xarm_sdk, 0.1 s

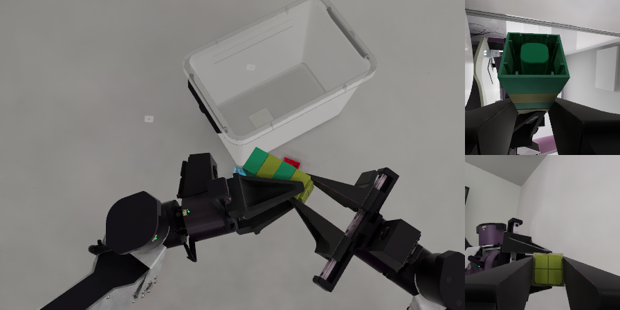R 264 -84 335, 53 79 31, 80 -59 13, 31. L 263 -75 329, 14 -97 20, -1 20 98, 31. Camera 49 11 946, 40 -2 -92, -5 -100 0
right.set_servo_cartesian([264.5, -84.2, 334.7, 21.8, -70.3, -147.0])
right.set_gripper_position(295)
left.set_servo_cartesian([263.4, -75.0, 328.6, 78.5, 1.1, 8.2])
left.set_gripper_position(298)

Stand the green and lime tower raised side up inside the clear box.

right.set_servo_cartesian([264.9, -83.0, 331.7, 21.8, -71.2, -146.8])
right.set_gripper_position(2)
left.set_servo_cartesian([263.6, -74.8, 328.5, 78.5, 1.1, 8.3])
left.set_gripper_position(0)
